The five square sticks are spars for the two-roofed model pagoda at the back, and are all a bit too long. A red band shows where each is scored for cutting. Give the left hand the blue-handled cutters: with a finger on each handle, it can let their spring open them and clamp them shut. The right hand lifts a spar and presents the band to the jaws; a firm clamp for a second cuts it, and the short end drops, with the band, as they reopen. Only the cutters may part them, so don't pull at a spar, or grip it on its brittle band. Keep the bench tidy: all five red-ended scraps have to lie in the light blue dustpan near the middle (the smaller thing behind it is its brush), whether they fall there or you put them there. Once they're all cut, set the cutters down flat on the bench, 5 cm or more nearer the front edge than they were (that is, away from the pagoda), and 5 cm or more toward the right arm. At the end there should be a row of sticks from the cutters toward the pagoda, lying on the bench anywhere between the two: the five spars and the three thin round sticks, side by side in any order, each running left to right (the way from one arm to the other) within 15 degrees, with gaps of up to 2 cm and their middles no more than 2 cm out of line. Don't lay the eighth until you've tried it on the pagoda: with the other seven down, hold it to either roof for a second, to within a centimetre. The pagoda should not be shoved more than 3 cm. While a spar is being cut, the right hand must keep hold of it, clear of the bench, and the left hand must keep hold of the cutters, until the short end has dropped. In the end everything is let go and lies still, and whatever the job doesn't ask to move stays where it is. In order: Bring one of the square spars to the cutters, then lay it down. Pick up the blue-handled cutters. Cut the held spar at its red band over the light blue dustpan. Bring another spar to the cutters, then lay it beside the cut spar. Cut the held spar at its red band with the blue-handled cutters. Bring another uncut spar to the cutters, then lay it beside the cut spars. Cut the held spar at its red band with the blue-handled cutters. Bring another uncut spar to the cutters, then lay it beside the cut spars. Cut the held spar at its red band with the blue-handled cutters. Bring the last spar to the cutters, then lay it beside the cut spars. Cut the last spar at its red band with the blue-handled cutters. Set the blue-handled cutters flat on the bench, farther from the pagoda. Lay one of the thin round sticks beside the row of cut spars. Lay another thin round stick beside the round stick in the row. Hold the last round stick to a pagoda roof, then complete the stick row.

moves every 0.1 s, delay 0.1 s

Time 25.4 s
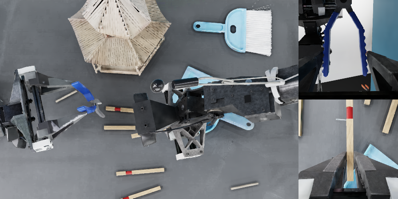C574 R509689288466594495480498598007 L470657296595517528472498596052

R558499543498499498494 L572491517498502497500
R554499540498501500494 L572490517498504497500
R551500537498503501494 L572488518499505497500
R538500527499504501494 L572489518500506496500
R527500518499504501494 L571489518501507496500
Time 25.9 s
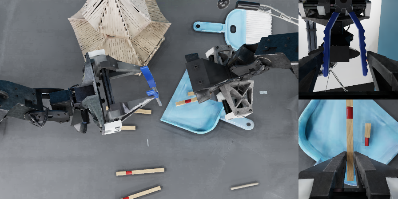C574 R534690307468594493478500598007 L501657303596517523476501597052

R514501507 L554502513501505496500
R506500502 L537514510501503497500
L522513505500501497500
L513507502500500496500
L508497502499500495500
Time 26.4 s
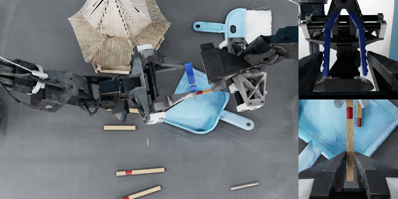C574 R539690310467594493480500598007 L520666307597518517482500598053

L505492502499500495500
L504487503499499496500
L503485503500499496500
L503484502499499496500
L503484502499499496500
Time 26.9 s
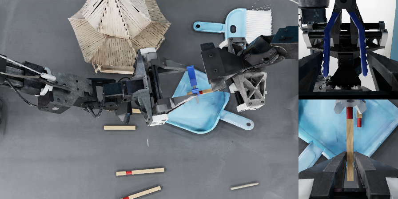C574 R539690310467594493480500598007 L521669307597517517483500599053

L503484502500499496500
L502484503499499496500
L502486502500499497500
L501487501500499497500
L500489501
L500491500
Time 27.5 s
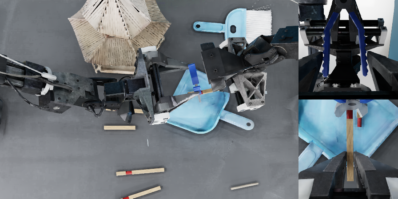C574 R539690310467594493480500598007 L521667308597516518482501598053

L500494499
L500496499
hold
hold
hold
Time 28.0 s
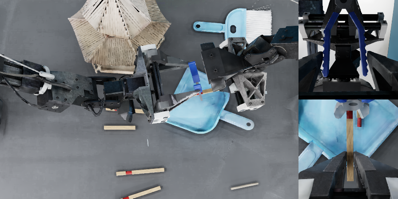C574 R539690310467594493480500598007 L521665308597514518482501598053

hold
L500501500500500500460
L500501500500500500460
L500500500500501500460
L500501501500500501470
L500501500500500501470
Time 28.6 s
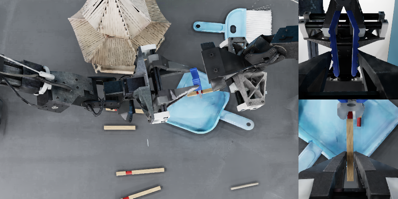C574 R539690310467594493481500598007 L521665308597514518482501598031

L500501500499500500470
hold
hold
hold
hold
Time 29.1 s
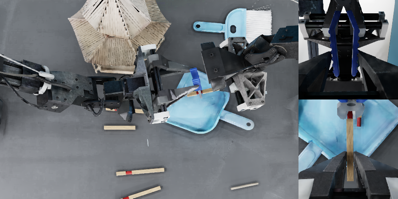C574 R539690310467594493481500598007 L521665308597514518482501598031

hold
hold
hold
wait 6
L500500500500500500519
L500502500500500501519
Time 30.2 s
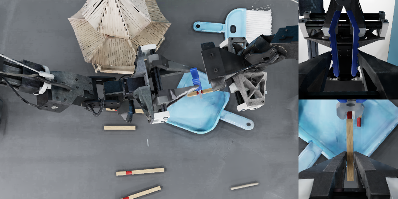C574 R539690310467594493481500598007 L521665308598514517482501598033

L500501500500500500515
hold
hold
hold
hold
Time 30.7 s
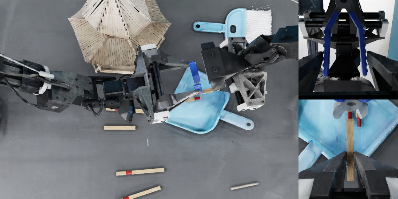C574 R539690310467594493481500598007 L521665308598513518482501598052

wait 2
L493495499
L486488498
R491499496 L466479493500499501500
R482498492 L450469489501498500500
R459495483 L435477482501496500500
R442494476 L427490477501495501500
R431497470501500501494 L423498475501495502500
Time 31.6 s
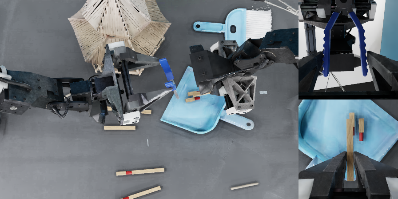C574 R530688306467594493482501598007 L504657305596514522477501597052

R426499467501502501494 L422501477502495502500
R424502467501505502494 L421503479502497502500
R423503467501506503494 L421504480
R424508468501508505494 L425506482500503501500
R425511469501509507494 L429507483499507500500
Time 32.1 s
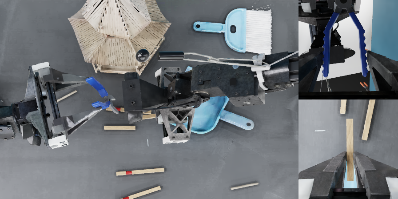C574 R499690292465594496492501600007 L471655295595514527472499596052

R445521478501506506494 L446509488499508500500
R465529487501503505494 L461509491499508501500
R482525495501501503494 L479509496501504502500
R490518500 L490508498502502502500
R493508499 L496508500503501502500
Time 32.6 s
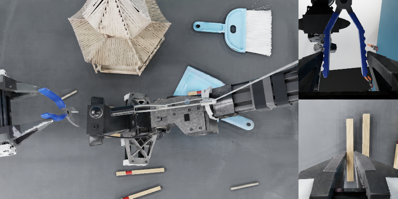C574 R482702285461592500500500600007 L452654291597512519480503598052

R494502500 L497508500503502502500
R495499500 L498507499503502502500
R496498500 L498507499503501503500
R496498500 L499506499502501502500
R496498500 L499505499
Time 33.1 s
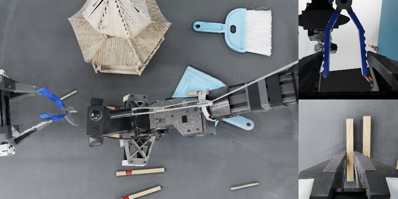C574 R481704285460592500500500600007 L452655291597513519481502598052

R497498500 L499503499
R498498500 L500502499
R498498499
R498498499
hold
